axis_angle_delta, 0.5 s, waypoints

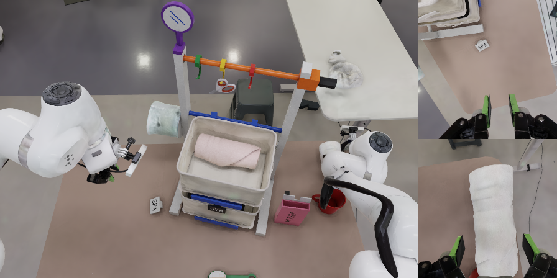R 617 -530 115, 34 -3 -94, -8 -100 0, 86. L 412 255 445, 3 -2 -100, -96 26 -3, 30. Camera 3 -10 1233, 55 0 -84, -1 -100 0

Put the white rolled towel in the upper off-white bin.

right position: 2.3 -0.5 -8.1; rotation: -0.03 -0.02 1.00 1.4; gripper: 8.7
left gripper: 2.9
